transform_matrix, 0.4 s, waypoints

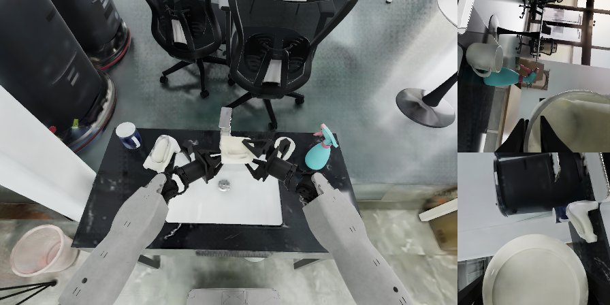R 529 -6 232, 57 82 -9, -14 -1 -99, 80. L 537 58 196, 56 -82 -8, 14 0 99, 14. Base. Head 0 58. Camera 158 59 814, 53 -2 -85, 0 -100 2
right matrix: 0.810 -0.144 0.568 0.529 -0.575 -0.006 0.818 -0.006 -0.114 -0.990 -0.088 0.232; gripper: 0.080
left matrix: 0.816 0.136 0.562 0.537 0.568 0.002 -0.823 0.058 -0.113 0.991 -0.076 0.196; gripper: 0.014
base: 0.000 0.000 0.000
head: 0.000 1.019

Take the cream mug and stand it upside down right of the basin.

right matrix: 0.809 -0.146 0.569 0.529 -0.577 -0.015 0.817 -0.006 -0.111 -0.989 -0.096 0.229; gripper: 0.040
left matrix: 0.814 0.134 0.565 0.537 0.570 0.006 -0.822 0.057 -0.113 0.991 -0.071 0.199; gripper: 0.038
